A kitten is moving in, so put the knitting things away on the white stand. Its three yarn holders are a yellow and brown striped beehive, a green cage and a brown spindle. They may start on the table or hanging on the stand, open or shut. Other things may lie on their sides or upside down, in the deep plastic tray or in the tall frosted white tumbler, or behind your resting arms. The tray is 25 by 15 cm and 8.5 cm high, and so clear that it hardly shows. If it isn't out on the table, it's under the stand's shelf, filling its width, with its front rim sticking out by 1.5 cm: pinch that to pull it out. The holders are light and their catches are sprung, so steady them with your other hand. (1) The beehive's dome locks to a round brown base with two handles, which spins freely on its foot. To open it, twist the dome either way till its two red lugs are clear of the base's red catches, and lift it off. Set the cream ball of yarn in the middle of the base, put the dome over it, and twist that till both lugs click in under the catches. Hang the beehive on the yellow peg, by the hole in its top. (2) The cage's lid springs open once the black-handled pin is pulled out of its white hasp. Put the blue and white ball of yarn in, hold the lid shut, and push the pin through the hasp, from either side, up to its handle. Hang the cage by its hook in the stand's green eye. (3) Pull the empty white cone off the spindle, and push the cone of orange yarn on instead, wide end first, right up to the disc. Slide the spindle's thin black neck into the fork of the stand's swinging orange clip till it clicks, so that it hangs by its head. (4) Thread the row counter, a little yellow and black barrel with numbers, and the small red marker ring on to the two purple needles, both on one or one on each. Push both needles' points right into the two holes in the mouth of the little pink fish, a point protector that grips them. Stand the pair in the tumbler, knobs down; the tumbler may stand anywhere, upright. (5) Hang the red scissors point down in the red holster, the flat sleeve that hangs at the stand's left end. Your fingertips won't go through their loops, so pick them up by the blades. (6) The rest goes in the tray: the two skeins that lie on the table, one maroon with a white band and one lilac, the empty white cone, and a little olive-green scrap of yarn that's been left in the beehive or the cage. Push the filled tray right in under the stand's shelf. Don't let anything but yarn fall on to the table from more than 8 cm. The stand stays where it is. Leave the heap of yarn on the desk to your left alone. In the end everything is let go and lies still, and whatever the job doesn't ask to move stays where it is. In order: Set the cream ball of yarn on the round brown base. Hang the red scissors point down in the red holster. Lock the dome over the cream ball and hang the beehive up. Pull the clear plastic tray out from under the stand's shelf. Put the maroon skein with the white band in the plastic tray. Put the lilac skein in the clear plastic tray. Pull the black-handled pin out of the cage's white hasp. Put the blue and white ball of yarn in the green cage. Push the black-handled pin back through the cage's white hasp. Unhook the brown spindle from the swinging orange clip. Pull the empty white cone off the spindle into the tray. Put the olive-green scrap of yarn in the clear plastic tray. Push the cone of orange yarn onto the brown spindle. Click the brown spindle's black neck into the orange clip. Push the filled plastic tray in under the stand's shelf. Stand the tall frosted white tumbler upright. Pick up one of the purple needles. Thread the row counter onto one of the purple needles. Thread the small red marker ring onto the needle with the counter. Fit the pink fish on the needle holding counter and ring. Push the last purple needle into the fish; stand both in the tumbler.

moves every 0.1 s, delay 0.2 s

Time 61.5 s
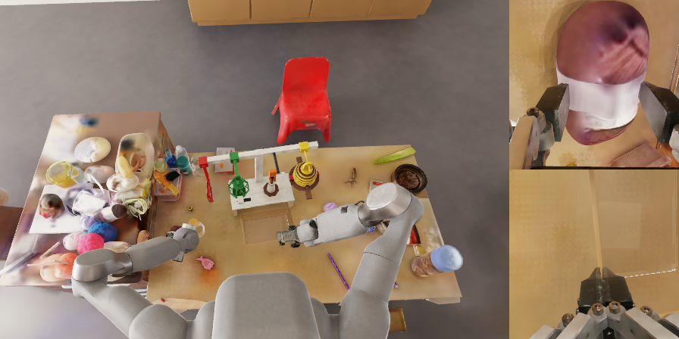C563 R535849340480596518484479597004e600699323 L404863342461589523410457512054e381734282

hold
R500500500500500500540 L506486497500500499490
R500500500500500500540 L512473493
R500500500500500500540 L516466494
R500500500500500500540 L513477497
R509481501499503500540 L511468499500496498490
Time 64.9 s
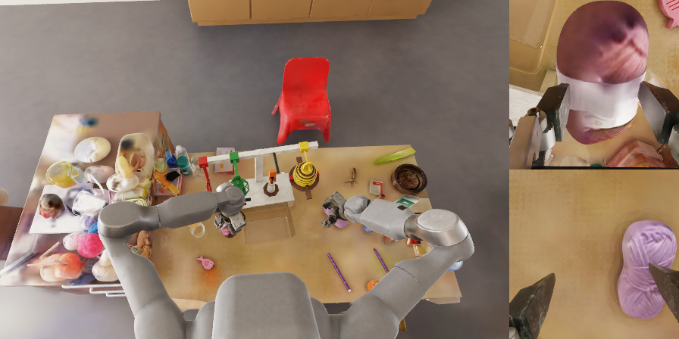C563 R585845366484596521570495571084e627700301 L471821347486599500417488446053e405712314

R517502510499508500500 L521506505499494497490e517497511
R516502510499508501500 L518508507500495499490
R519502512499511502500 L525513507500492497490
R525502515499512501500 L533517504500492496490
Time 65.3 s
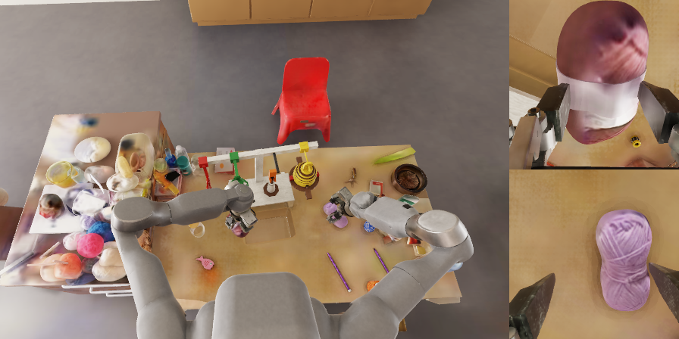C563 R592845370486597522579498561084e627701301 L483825349491600498422492437053e413715318

R517502510499508501500 L519511504500494498490
R507501505500503500500 L519513503499495497490
L523520506500493497490
L527525504500493497490
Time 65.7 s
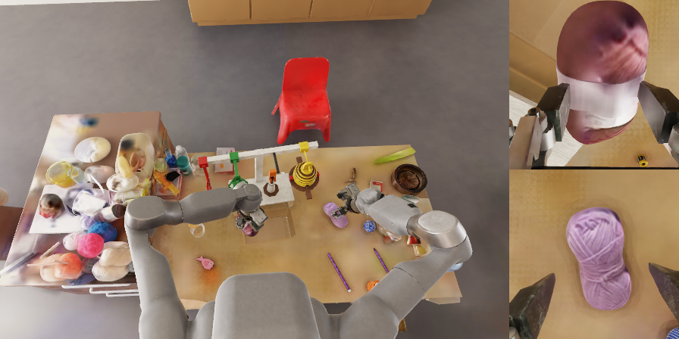C563 R599846373487597522586500551084e628703301 L495831351497600497429496430052e420721320

L516516502499495498490
Re495495505 L507520502499497499490
Re495494506 L505529503
L505535499500499499490
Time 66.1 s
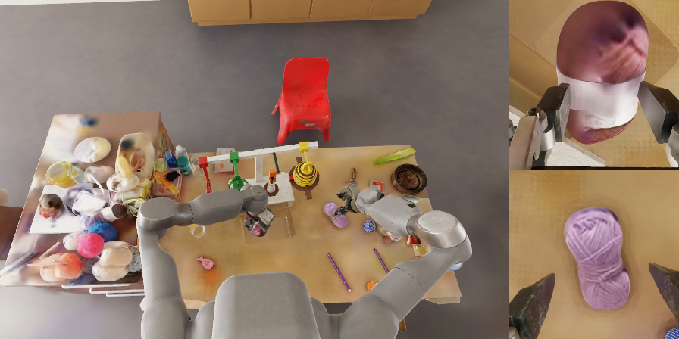C563 R599846373487597522586500551084e627702301 L501838352500600497433498425052e425728321

L502525499e505521495
L499520500e503518495
L501518499
L500518499
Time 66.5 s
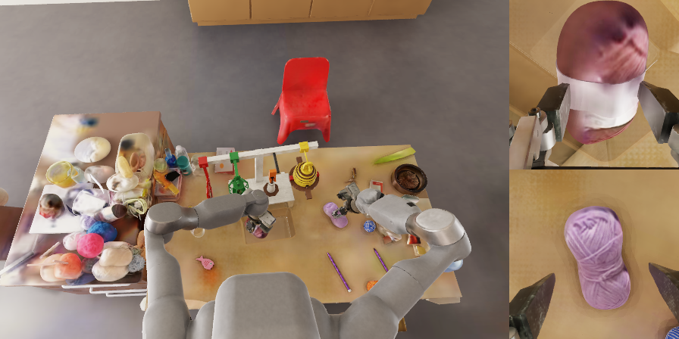C563 R599846373487597522586500551084e626701302 L503849352501600497434498425052e428734320

L499515500
Re496496504 L499512500
Re496496505 L499510500
L500508500e501511496
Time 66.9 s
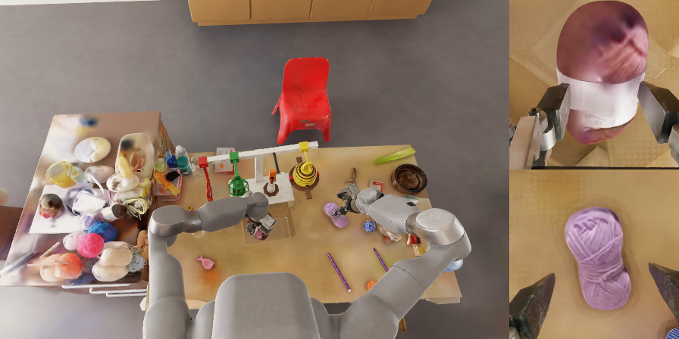C563 R599846374487597522586500551084e626701302 L503855351501600497434498425052e429738318

L499507500e501511495
L500506499
L499506500
L499507500
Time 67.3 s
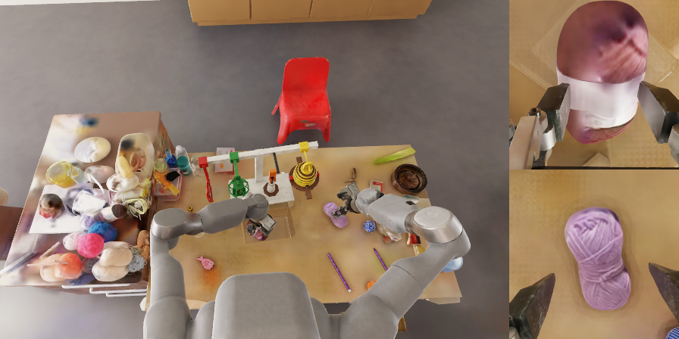C563 R599846374487597522586500551084e625700303 L503858351501600497434498425052e430741317

L499506500
L497505501
L496504501
L496504501
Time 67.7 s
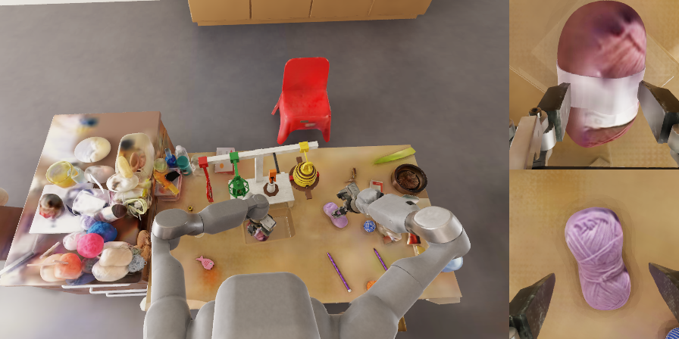C563 R599846374487597522586500551084e625700303 L504859351501600496434498425052e431742317

L496503501
L496503501
L496503501
L496503501
L496503501
L496503501
L496503501
L496503501
L496502501
L496502501
R498514504500499500500 L496502501500499501524
R495529507500498500500 L496502500500499501525
R496528504 L498501499500500501518
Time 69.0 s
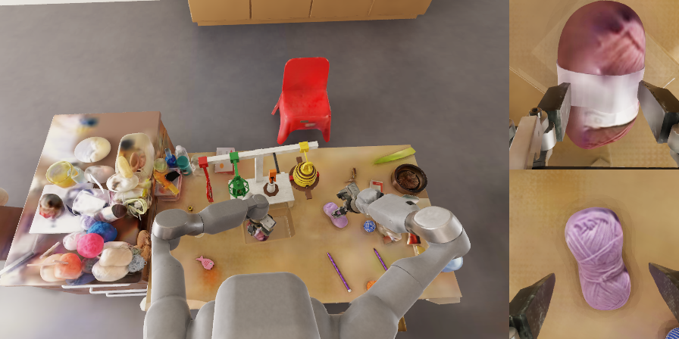C563 R599847375487596523586500552084e624702305 L503859352501600497434498425056e430742317

R497527503499498500500 L500485499500500500506
R497527506 L500472500
R497527505500499499500e491526506 L502467502
R499517503e496518501 L503478501e493496499
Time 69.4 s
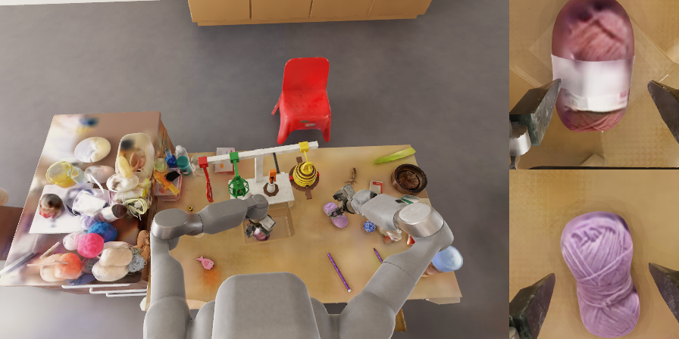C563 R597859377486597522584500554084e619709309 L502855351500600497435498424074e429741317

R499507501 L502483499e494499498
L502484498
L502483500
L502485501
